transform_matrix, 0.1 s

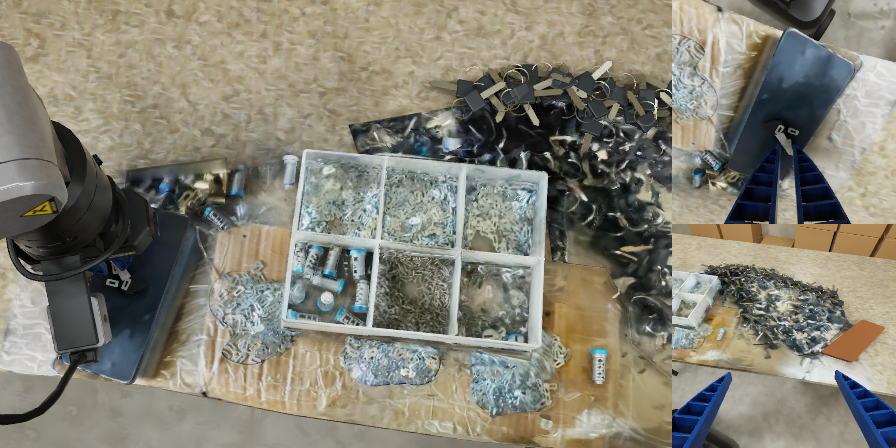R 242 -412 188, 75 31 -59, 40 -91 3, 102. L 264 290 46, -4 -10 -99, -52 85 -6, 12. Camera 146 59 875, 27 5 -96, 34 -94 5
right matrix: 0.528 0.405 0.747 0.242 0.260 -0.914 0.312 -0.412 0.809 0.029 -0.587 0.188; gripper: 0.102
left matrix: -0.851 -0.524 -0.044 0.264 -0.519 0.850 -0.095 0.290 0.088 -0.058 -0.994 0.046; gripper: 0.012

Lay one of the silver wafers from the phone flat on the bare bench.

left matrix: -0.851 -0.523 -0.046 0.263 -0.517 0.851 -0.096 0.289 0.089 -0.058 -0.994 0.043
